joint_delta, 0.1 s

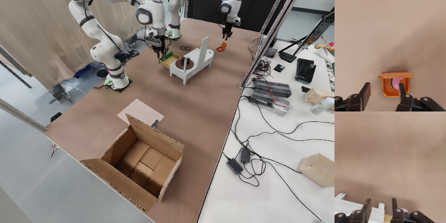R joints -2 -34 33 -148 20 118 105, 322 -325 273, 0 0 -100, -100 -1 0, 36. L joints -4 25 4 -110 1 134 -52, 626 538 120, 0 1 -100, 79 -61 -1, 47. Camera 853 -1111 864, -31 50 -81, 86 51 -2

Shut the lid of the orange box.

R500500500500500500500499 L522570500589485479511499
